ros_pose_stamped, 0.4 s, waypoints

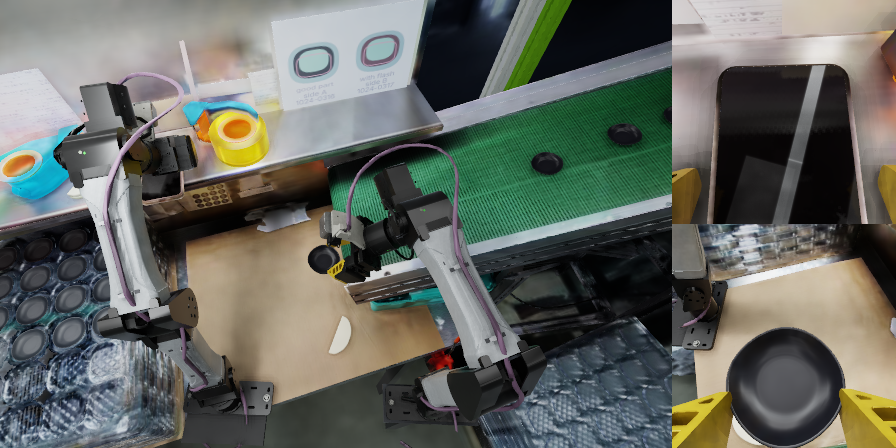R 220 -9 301, -7 78 -62, 100 8 -1, 55. L 385 339 388, 63 18 -76, 28 -96 0, 94. Camera -90 -33 927, 52 3 -85, 3 -100 -2
right_pose: {position: {x: 0.2200, y: -0.0085, z: 0.3012}, orientation: {x: -0.613, y: -0.658, z: -0.294, w: 0.325}}
right_gripper: {position: 0.0547}
left_pose: {position: {x: 0.3846, y: 0.3392, z: 0.3881}, orientation: {x: -0.928, y: -0.131, z: -0.345, w: 0.050}}
left_gripper: {position: 0.0938}

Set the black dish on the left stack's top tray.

right_gripper: {position: 0.0480}
left_pose: {position: {x: 0.3478, y: 0.3057, z: 0.4267}, orientation: {x: -0.919, y: -0.035, z: -0.391, w: 0.018}}
left_gripper: {position: 0.0944}
